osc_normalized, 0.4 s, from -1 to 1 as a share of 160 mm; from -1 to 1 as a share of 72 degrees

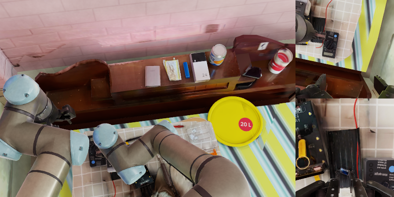R 404 131 19, 0 0 -100, -7 100 0, 18. L 470 300 260, 0 0 -100, -26 97 0, 88. Camera 168 21 1267, 35 -3 -94, -7 -100 0

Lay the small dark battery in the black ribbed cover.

[-0.006, 0.000, -0.062, 0.000, 0.000, 0.000, 0.27, 0.000, 0.000, 0.000, 0.000, 0.000, 0.000, -0.99]
